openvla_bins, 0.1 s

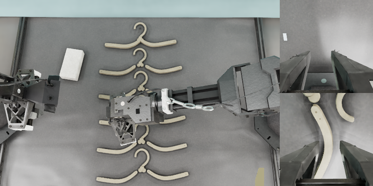R -51 95 805, 1 27 96, 24 93 -27, 25. L -277 39 702, 16 28 95, -3 96 -28, 25. Camera 818, 0 -28 -96

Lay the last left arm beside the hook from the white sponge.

130 126 122 128 126 123 100 128 128 128 128 128 128 101
